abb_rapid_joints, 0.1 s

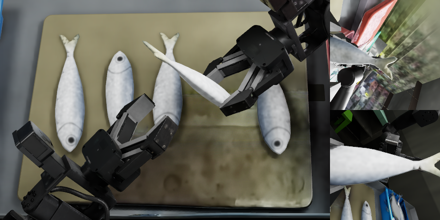R joints -64 -32 81 -71 -58 9 85, 381 -10 973, -61 77 -19, 76 51 -40, 55. L joints 32 20 -2 -138 54 19 -20, 338 74 1028, 70 -70 12, -60 -48 64, 76. Camera 153 -2 1624, 30 11 -95, 3 -99 -10
T_ROB_R: MoveAbsJ [-63.7,-31.7,80.5,-71.1,-58.2,9.4,85.5], vmax, fine, tool0;
T_ROB_R: g_MoveTo 55.4;
T_ROB_L: MoveAbsJ [32.4,20.5,-2.3,-138.0,54.5,19.4,-20.2], vmax, fine, tool0;
T_ROB_L: g_MoveTo 76.0;

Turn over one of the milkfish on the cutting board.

T_ROB_R: MoveAbsJ [-61.7,-34.5,79.1,-75.2,-63.9,13.0,82.4], vmax, fine, tool0;
T_ROB_R: g_MoveTo 48.7;
T_ROB_L: MoveAbsJ [30.5,18.8,-4.7,-136.3,53.9,18.5,-21.2], vmax, fine, tool0;
T_ROB_L: g_MoveTo 75.3;
